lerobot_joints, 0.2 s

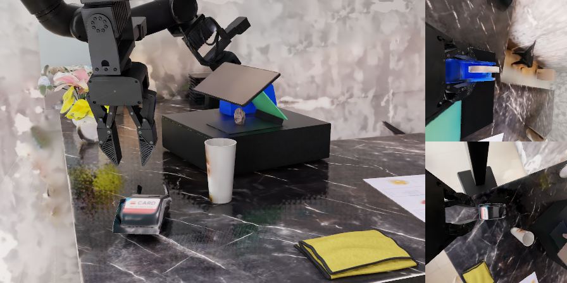R joints -58 -73 77 -144 -61 66 4, 264 -172 167, 11 29 -95, 95 -32 1, 39. L joints -37 15 10 -72 12 66 6, 642 434 141, 61 18 -77, 29 -96 0, 64. Camera 225 -1017 416, 20 94 -26, 98 -21 -1
{"right_j1.pos": -57.7, "right_j2.pos": -73.1, "right_j3.pos": 76.7, "right_j4.pos": -143.7, "right_j5.pos": -61.2, "right_j6.pos": 65.7, "right_j7.pos": 4.2, "right_grip.pos": 38, "left_j1.pos": -37.4, "left_j2.pos": 15.3, "left_j3.pos": 10.2, "left_j4.pos": -72.3, "left_j5.pos": 12.3, "left_j6.pos": 65.6, "left_j7.pos": 5.9, "left_grip.pos": 62}

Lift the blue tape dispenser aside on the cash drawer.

{"right_j1.pos": -57.7, "right_j2.pos": -73.1, "right_j3.pos": 76.7, "right_j4.pos": -143.7, "right_j5.pos": -61.2, "right_j6.pos": 65.7, "right_j7.pos": 4.2, "right_grip.pos": 39, "left_j1.pos": -37.2, "left_j2.pos": 15.6, "left_j3.pos": 10.1, "left_j4.pos": -71.9, "left_j5.pos": 12.4, "left_j6.pos": 65.5, "left_j7.pos": 6.0, "left_grip.pos": 75}
